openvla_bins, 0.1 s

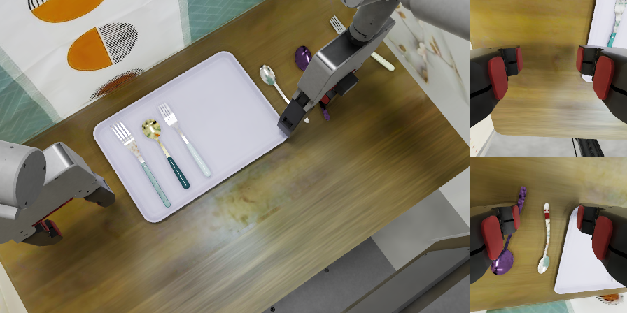R 162 -103 1054, -17 36 92, -73 58 -36, 106. L -310 114 924, 0 24 97, 83 -54 14, 106. Camera 1032, 0 -25 -97

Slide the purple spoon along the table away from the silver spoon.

131 131 127 128 128 128 255 128 128 128 128 128 128 255
